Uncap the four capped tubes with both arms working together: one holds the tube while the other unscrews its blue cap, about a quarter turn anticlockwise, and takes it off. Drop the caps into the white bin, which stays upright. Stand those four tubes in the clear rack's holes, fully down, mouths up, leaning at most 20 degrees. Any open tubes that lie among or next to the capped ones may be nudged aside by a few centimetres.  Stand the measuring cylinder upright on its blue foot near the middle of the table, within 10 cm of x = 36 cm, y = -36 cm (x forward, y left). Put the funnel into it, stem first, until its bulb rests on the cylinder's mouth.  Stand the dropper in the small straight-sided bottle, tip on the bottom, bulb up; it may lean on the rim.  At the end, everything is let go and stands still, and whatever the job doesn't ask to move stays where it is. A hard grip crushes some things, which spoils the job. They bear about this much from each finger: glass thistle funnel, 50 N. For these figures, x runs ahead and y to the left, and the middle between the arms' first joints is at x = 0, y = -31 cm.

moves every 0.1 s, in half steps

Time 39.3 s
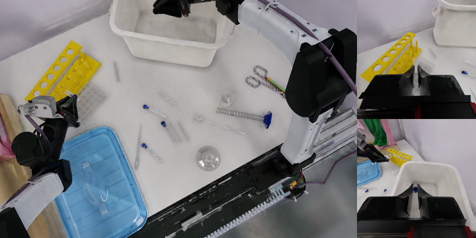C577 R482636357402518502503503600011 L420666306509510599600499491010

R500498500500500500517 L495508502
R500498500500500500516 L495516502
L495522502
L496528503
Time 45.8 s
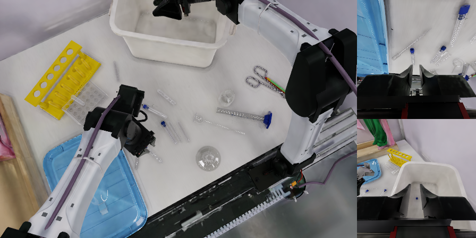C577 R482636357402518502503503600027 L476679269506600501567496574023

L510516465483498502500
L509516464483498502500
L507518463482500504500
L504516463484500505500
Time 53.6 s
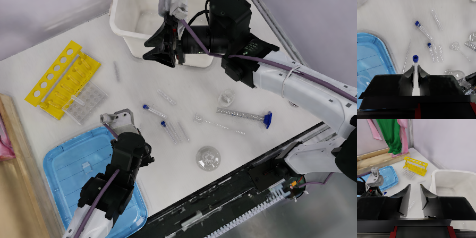C577 R479627319401511507508501600027 L474674271503577564596479520010

R505530446499514506500 L508430552555520503491
R507528438499512506500 L508426552557520504491
R511526440501514507500 L509420555560522503491
R510532448499514506500 L509422553556520501491
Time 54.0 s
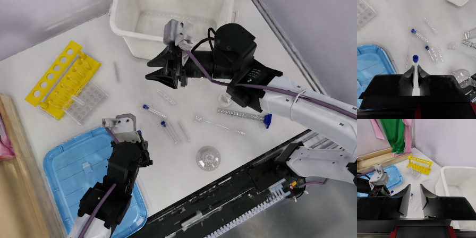C577 R480629309401509510510501600027 L474673272507568573598481508010

R514536441499512506500 L509418553557522500491
R515536444499514506500 L510414556559524501491
R515538451499514506500 L509416550556522499491
R517538445499514506500 L509412550559522501491
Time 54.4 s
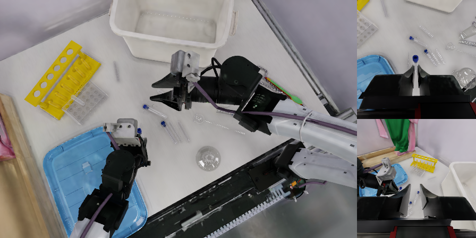C577 R483634297401507511511501599027 L473673275512557582599484496010

R518536446500516509500 L510408551562524500491
R517536452499516506500 L511408547558522498491
R512538449499514506500 L508408548560524499491
R507536458498516508500 L511410547557524500491
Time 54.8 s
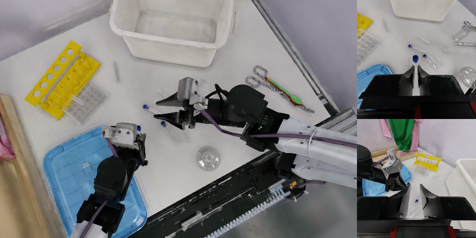C577 R485637286401504513513500599027 L473669278520541589598488484010

R506542460499516506500 L511416543556524501491
R505536478498514504500 L512426536546520500491
R493526501498514504500 L512430532541518500491
R481518514499514506500 L511430529539516499491
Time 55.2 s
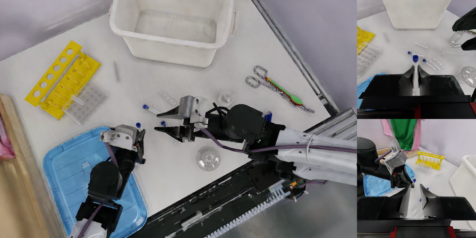C577 R485641281401503516516500599027 L473667280526530592596492475010

R474526513498512504500 L508434527537514500491
R472532510497508501500 L507440524535512499491
R477524508497508501500 L506440522532510500491
R479512509498506504500 L506440522530510499491
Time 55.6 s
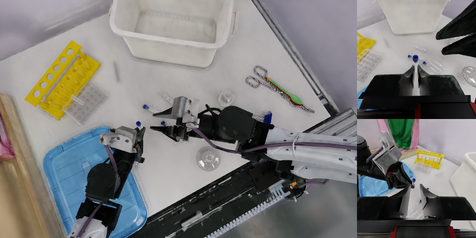C577 R482645281402504518518500598027 L473666281530524592595495471010

R477508508499506506500 L506442522529510498491
R476508507499506506500 L505444521529510498491
R474506506499506506500 L504448518526508498491
R479498505499504506500 L505450516524508497491
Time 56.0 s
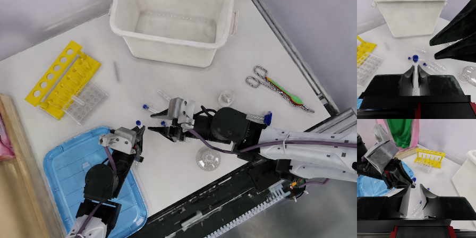C577 R480648281402505518518500598027 L473664282532520593595497467010

R483490506501506507500 L505448516522506498491
R487488507501506507500 L505450516522504498491
R489492508499506506500 L503452515520504497491
R490496506500504504500 L504456514517504498491
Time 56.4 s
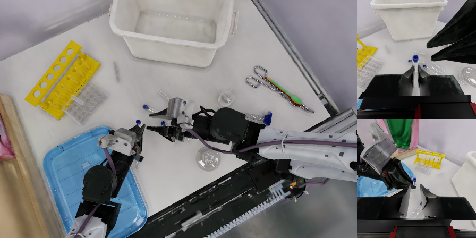C577 R480647282402504518518500598027 L474662283534516593594498466010

R490496506500504504500 L503466511513502498491
R491498504 L502476508508502498491
R494496503 L502480508
R497496501 L502486505
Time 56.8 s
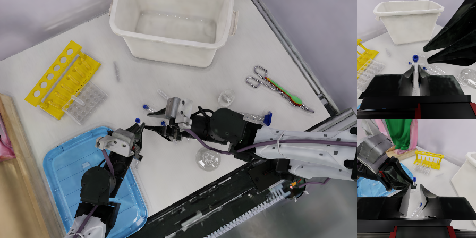C577 R478647282402502520520500598027 L474660284535512593593499464010

L501488507
L500490504
L501494503
R501504498
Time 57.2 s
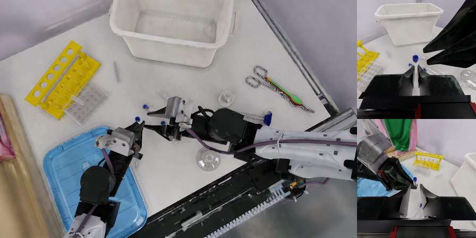C577 R478646282402501520520500598027 L474658284536510593593499464010

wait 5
R487504502
R476504503
R468504505
R475500504
R481494505
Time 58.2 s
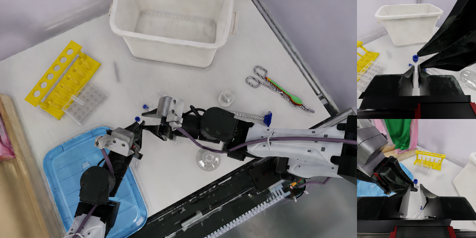C577 R474648283402504519520501598027 L474658284536510593593499464010

R484492505
R481492505
R480494507
R480494507
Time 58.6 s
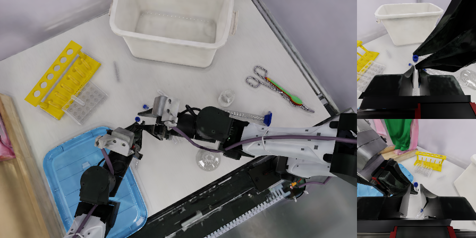C577 R472648283402503519519501598027 L474658284536511593593499464010

R483494506
R488492505
R493494505
R497494505
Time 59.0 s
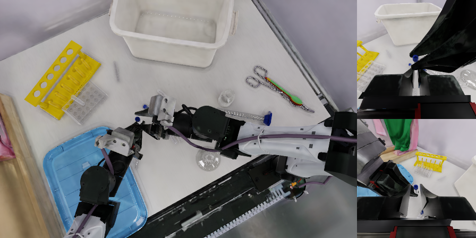C577 R470648283402503519519501598027 L474658284536511593593499464010

R497494505
R498494504
R498494504
R500496504
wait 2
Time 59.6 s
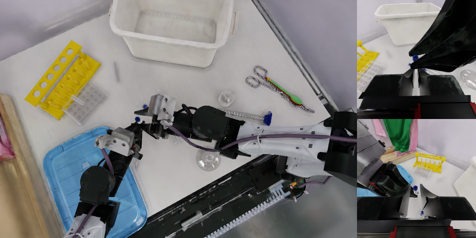C577 R470647284402502520520500598027 L474658284536511593593499464010

hold
hold
R500498500
R500496500
R500496500500500500472
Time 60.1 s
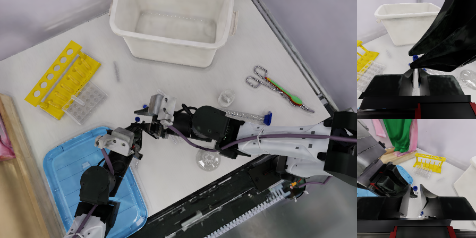C577 R470647284402502520520500598022 L474658284536511593593499464010

R500498500498500499472
R502500501498500499482
R502500501501500498489
R502500501501500498489
R502500501501500498489
R502500501501484498490 L500500500500516500491
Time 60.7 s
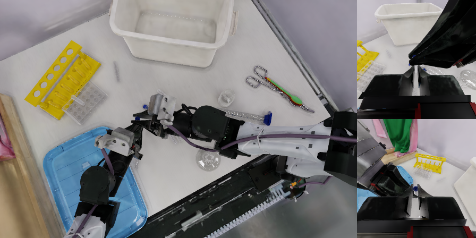C577 R469646284402501520520501598011 L474658284536511593593499464010

R503500499501468498490 L500500500500532500491
R501498494500452500490 L503500499500548500491
R500502491499442497490 L505504498499556502491
R504514489498438495490 L508516493498562504491
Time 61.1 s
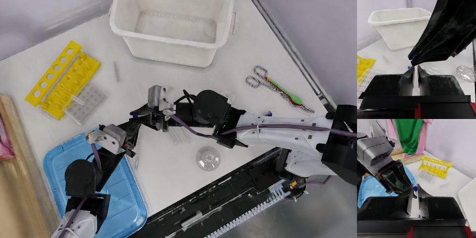C577 R468643284400499501501501600011 L473655285552508585586499448010

R507522483498436495490 L510524490495564504491
R511520481498434495490 L513526484495568504491
R512516479498434495490 L514526483495568504491
R513510477498432495490 L516524479496570503491
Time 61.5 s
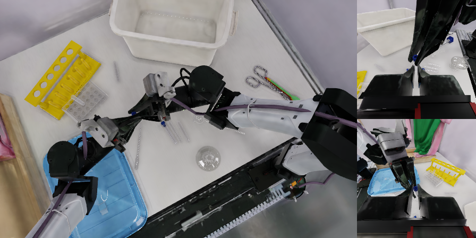C577 R468643285403499474474501597011 L473655287572508569569500428010

R514508474498432495490 L516526475495570502491
R517508473497430494490 L519534469493572501491
R519506469497430494490 L520538468491574500491
R519510469497446494490 L521538466489558499491
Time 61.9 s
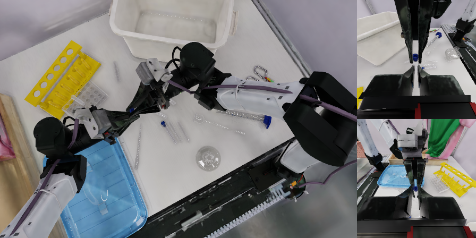C577 R467642286414499450450500586011 L472654288588508547547504412010

R519510469497462494490 L518538464488540498491
R518512471497476494490 L518542460484524496491
R514510478497484494490 L513540468484516496491
R509508487497488496490 L509536475484510496491
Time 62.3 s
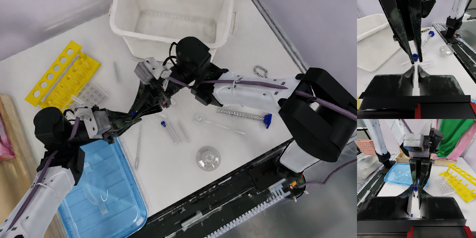C577 R469642284419500441441503581011 L474655286593508537537505407010

R508508490499492497490 L507536479484508496491
R506506494501494498490 L504534484484506496491
R504502497 L502530488486504497491
R503504499 L503516490492502498491
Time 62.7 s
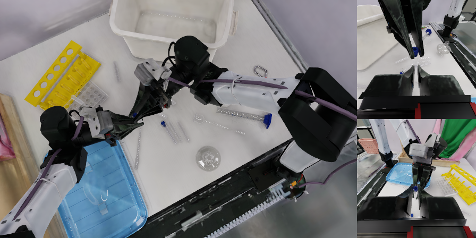C577 R469642283421500438438502579011 L474660284594509534534496406010

R503506499 L501496494
R501506498 L502490496
L499490497
L501492498
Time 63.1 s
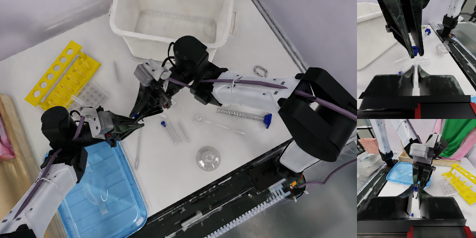C577 R469643282422500438438503578011 L474660283594509533534495406010

L500492500
L500490500
L499488502
L499490502
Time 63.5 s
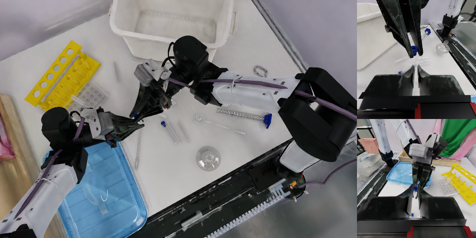C577 R469643282422500438438503578011 L474661283594509533534496406010

L499490502
L499492502
L500496500
hold
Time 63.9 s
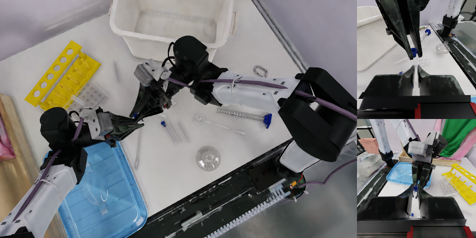C577 R469643282422500438438503578011 L474659283594509534534498406010

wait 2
R503482499 L500508500
R502462501 L500516500
R505450528500508500490 L486518508500488500491
R507444558503516499490 L472522517499474502491
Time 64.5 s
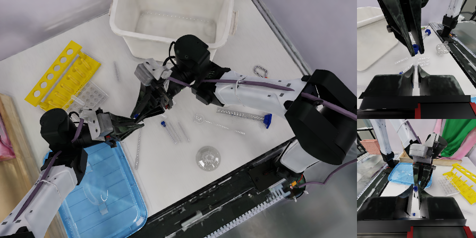C577 R470641282421501438438505579011 L474660282594508534534498406010

R503452561503516499490 L471520520497474501491
R505466583504520497490 L459514532499466502491
R508478589504522497490 L454504541501462503491
R509484599505524496490 L451506539499456502491
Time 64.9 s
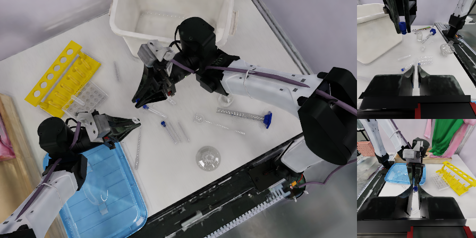C577 R472637293416503446446505584011 L471661284589509544545497410010

R512486607505526496490 L447504542499454502491
R511488609506528494490 L445498543501452503491
R509494608504526493490 L444492544504452502491
R509502608502526492490 L444490544504452502491
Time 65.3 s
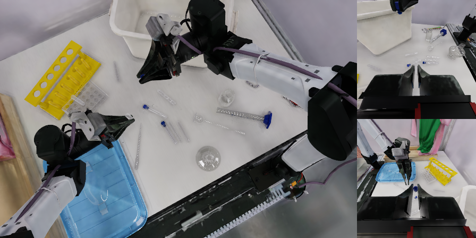C577 R474634306410505458458504591011 L467662287582510557557496418010

R510508611500526491490 L442492543504452502491
R510514611500528491490 L440494542504450502491
R512512611500528491490 L438494541504450502491
R512508611500528491490 L437494540504450502491
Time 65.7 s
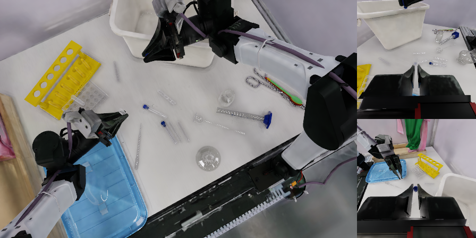C577 R476635320405509471471504596011 L462662291570510570571496430010

R511504613502526492490 L436492542504450502491
R512506614502526492490 L434490541504450502491
R513508612502526492490 L433490538504448502491
R514510611500528491490 L434490537505448503491
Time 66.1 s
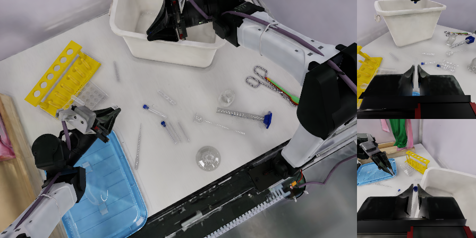C577 R479635337402513485486503599011 L455662295555511583584496446010

R515510613499528493490 L434490537505450503491
R515508613501528494490 L437488536505450503491
R516506616501528494490 L437488536505450503491
R513506585501520494490 L431486537505446503491
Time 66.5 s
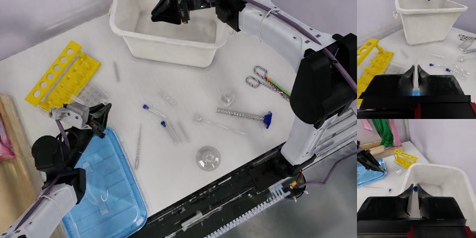C577 R481635350401516497498503600011 L448662298540512591592496460010

R507506554500512496490 L430484539505442503491
R503506527 L427482542505438503491
R499504518 L424480543505436503491
R498500517 L436480538507448504491
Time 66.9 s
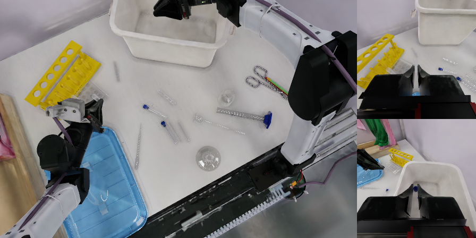C577 R482636355402519502503504600011 L441663302516514598599498485010

R497498519 L439486535507454504491
R498500517 L448496533507460504491
R500502512 L453504531505464503491
R502504505 L461508529506470501491
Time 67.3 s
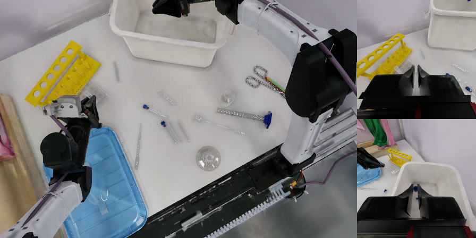C577 R481636357402519503503503600011 L436663304501514599600499499010

L469508527506478501491
L476504523508482502491
R501496498 L480504523510486503491
L484504521510490503491
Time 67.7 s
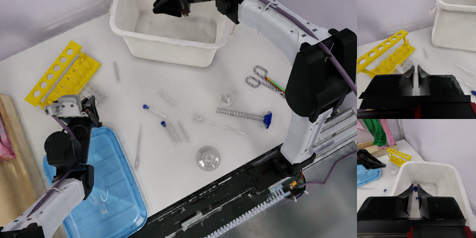C577 R482636357402519503503503600011 L434666305496515599600499504010

L487506520508490502491
L488502518508492502491
L488498518508492502491
L489496517508492502491
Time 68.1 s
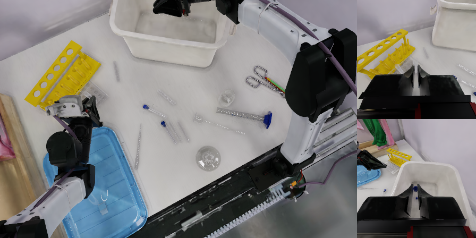C577 R482636357402519503504503600011 L434667305496514599600499504010

L489496517506492501491
L489496517506492501491
L487498516506492501491
L490496515505492503491
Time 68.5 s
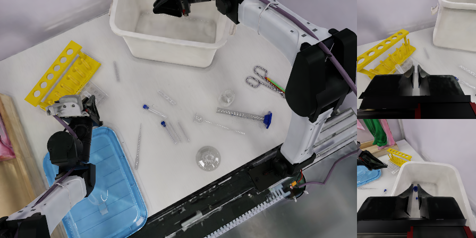C577 R482636357402519502503503600011 L433668306494513599600499506010

L491492511504494502491
L496488507
L498492504
hold
